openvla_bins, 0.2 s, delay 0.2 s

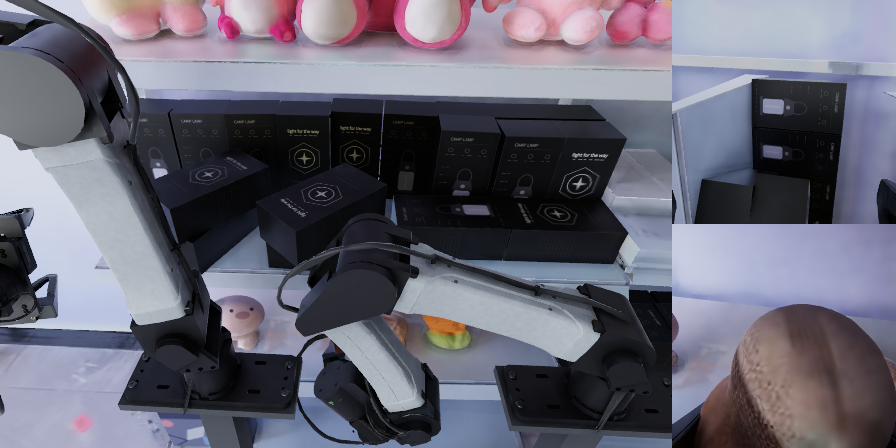R 26 211 776, -16 -36 92, 98 -15 11, 65. L -402 33 587, -12 -41 91, -4 -91 -42, 98. Camera 499, 0 -80 -59

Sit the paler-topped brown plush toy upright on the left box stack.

126 109 98 134 120 123 104 128 128 128 128 128 128 255
